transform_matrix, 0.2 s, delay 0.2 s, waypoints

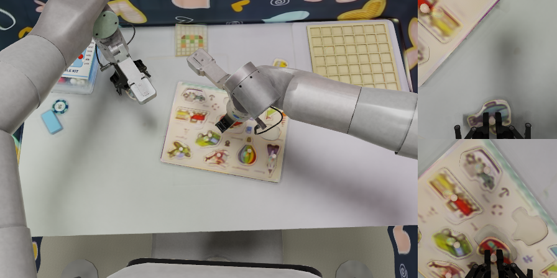R 408 -25 42, 13 11 -99, 66 -75 0, 8. L 510 214 18, -14 -10 -98, -59 81 0, 9. Camera 135 13 839, 28 1 -96, 1 -100 -1
right matrix: 0.743 0.657 0.128 0.408 0.647 -0.754 0.111 -0.025 0.170 0.000 -0.985 0.042; gripper: 0.008
left matrix: -0.797 -0.587 -0.144 0.510 -0.578 0.810 -0.102 0.214 0.177 0.002 -0.984 0.018; gripper: 0.009

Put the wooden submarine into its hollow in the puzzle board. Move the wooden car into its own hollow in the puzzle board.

right matrix: 0.516 0.851 0.091 0.408 0.835 -0.524 0.165 -0.033 0.189 -0.009 -0.982 0.052; gripper: 0.000
left matrix: -0.795 -0.590 -0.142 0.510 -0.581 0.808 -0.102 0.213 0.175 0.001 -0.985 0.018; gripper: 0.005
